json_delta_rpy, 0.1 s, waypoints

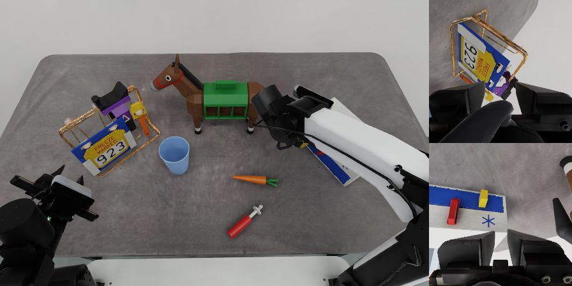R 373 -212 143, 51 -42 -75, 68 73 5, 17. L 232 329 176, 93 11 -36, 22 60 76, 42. Camera -5 8 695, 52 -1 -85, -1 -100 0

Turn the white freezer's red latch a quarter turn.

{"right": {"position": {"x": -21.1, "y": -58.6, "z": -31.8}, "rotation": {"roll": -1.0, "pitch": 2.7, "yaw": -16.4}, "grip": 0.00}, "left": {"rotation": {"roll": 0.5, "pitch": 0.2, "yaw": 0.1}, "grip": 0.47}}
